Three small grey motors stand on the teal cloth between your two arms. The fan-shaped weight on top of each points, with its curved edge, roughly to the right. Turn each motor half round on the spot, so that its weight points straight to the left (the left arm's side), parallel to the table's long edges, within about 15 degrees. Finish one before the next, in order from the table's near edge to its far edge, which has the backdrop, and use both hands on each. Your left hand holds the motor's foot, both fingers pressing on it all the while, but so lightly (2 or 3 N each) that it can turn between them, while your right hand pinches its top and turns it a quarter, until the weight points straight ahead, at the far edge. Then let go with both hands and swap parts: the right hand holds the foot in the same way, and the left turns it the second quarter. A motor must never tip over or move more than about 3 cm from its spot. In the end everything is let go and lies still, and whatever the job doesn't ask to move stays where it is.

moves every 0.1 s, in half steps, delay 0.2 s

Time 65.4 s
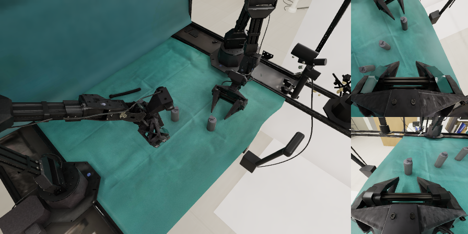C553 R545690397445533423419502558059 L491662363552582522537502407053

L573478546500504504500
L573476550502506504500
L573472548502506502500
L571476552502506502500
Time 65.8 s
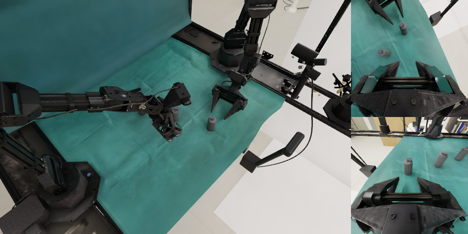C553 R545690397445533423419502558059 L503663369548586519533502406053

L575474552502506502500
L573478550502506502500
L571482548500508504500
L567486546500510506500
